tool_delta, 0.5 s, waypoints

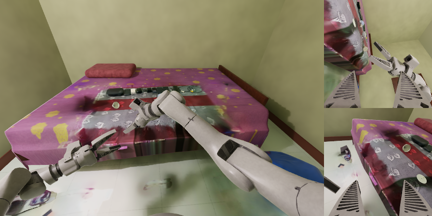R -179 496 596, -60 68 42, 40 -19 90, 119. L -230 494 467, 79 -6 61, 4 -99 -15, 119. Base. Camera 615, 0 55 84, 100 0 0

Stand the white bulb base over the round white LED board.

R500500500500500500499 L500500500500500500499 B522511500
